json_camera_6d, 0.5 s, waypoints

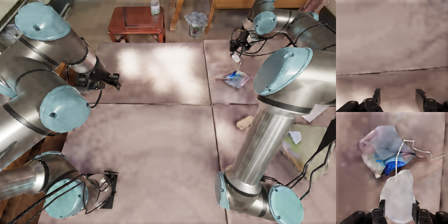R 425 -361 840, 1 43 90, -100 4 0, 45. L -239 -107 561, 4 23 97, -99 -10 6, 61. Camera 756, -1 -43 -90
{"right": {"position": [0.425, -0.361, 0.840], "rotation": [0.034, 0.903, -0.428, -0.999, 0.035, -0.005], "gripper": 0.045}, "left": {"position": [-0.239, -0.107, 0.561], "rotation": [-0.110, 0.969, -0.224, -0.993, -0.099, 0.059], "gripper": 0.061}}

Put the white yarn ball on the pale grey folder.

{"right": {"position": [0.638, -0.293, 0.836], "rotation": [-0.260, 0.874, -0.410, -0.965, -0.231, 0.120], "gripper": 0.006}, "left": {"position": [-0.240, -0.107, 0.561], "rotation": [-0.108, 0.968, -0.226, -0.993, -0.097, 0.060], "gripper": 0.061}}
